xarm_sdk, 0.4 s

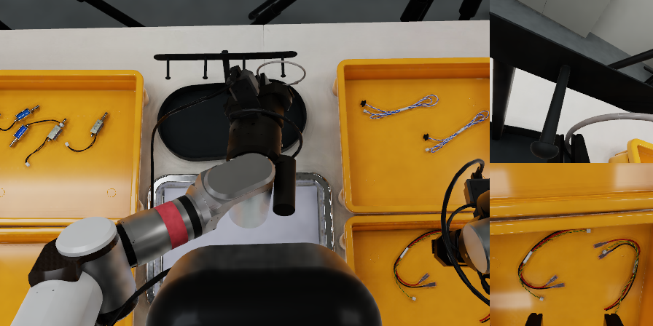R 220 -381 138, 2 -9 -100, -6 -99 9, 42. L 526 -49 139, 96 -2 -26, 11 -88 46, 4. Camera 139 -13 1095, 24 -1 -97, -2 -100 0
right.set_servo_cartesian([220.3, -380.9, 138.4, 175.1, -1.5, -3.1])
right.set_gripper_position(850)
left.set_servo_cartesian([526.4, -49.0, 139.4, 119.8, -58.2, 63.1])
left.set_gripper_position(81)

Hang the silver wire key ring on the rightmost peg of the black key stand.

left.set_servo_cartesian([526.1, -49.3, 138.8, 120.1, -58.5, 62.5])
left.set_gripper_position(381)
